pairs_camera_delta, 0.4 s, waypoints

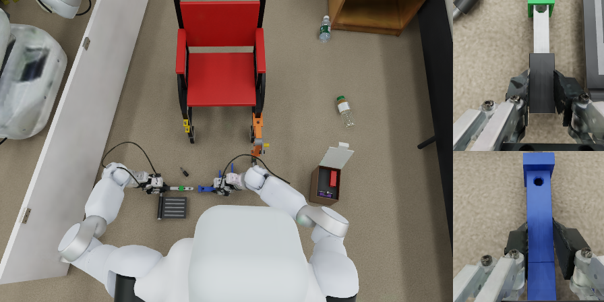R -68 182 1439, -65 24 72, 2 -94 34, 22. L -286 179 1444, 53 28 80, -2 95 -33, 22. Camera 1440, 0 -35 -94

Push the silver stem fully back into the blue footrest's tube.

R: position x=-1 y=-1 z=+1 rotation rx=-0.2 ry=-0.1 rz=+0.1 grip=-22 | L: position x=+17 y=-2 z=-8 rotation rx=+0.6 ry=-1.4 rz=+0.6 grip=-22
